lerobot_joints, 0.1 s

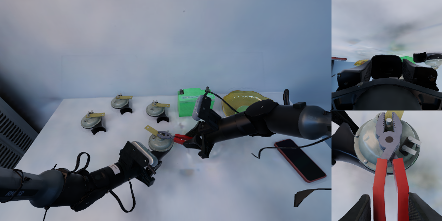R joints 22 91 -48 70 34 -102, 289 -38 127, 22 68 -70, 94 -33 -2, 28. L joints -31 92 -16 20 -42 -9, 256 80 72, 57 -62 -54, 72 69 -3, 53. Camera 12 24 548, 70 1 -72, -2 -100 -4
{"right_j1.pos": 22.4, "right_j2.pos": 91.3, "right_j3.pos": -47.7, "right_j4.pos": 69.9, "right_j5.pos": 34.3, "right_j6.pos": -101.7, "right_grip.pos": 28, "left_j1.pos": -31.1, "left_j2.pos": 92.4, "left_j3.pos": -15.6, "left_j4.pos": 19.7, "left_j5.pos": -42.1, "left_j6.pos": -9.4, "left_grip.pos": 53}

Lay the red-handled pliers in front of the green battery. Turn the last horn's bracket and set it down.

{"right_j1.pos": 19.1, "right_j2.pos": 94.3, "right_j3.pos": -50.9, "right_j4.pos": 67.3, "right_j5.pos": 41.1, "right_j6.pos": -106.4, "right_grip.pos": 12, "left_j1.pos": -18.8, "left_j2.pos": 93.9, "left_j3.pos": -17.8, "left_j4.pos": 46.4, "left_j5.pos": -44.5, "left_j6.pos": -18.4, "left_grip.pos": 12}
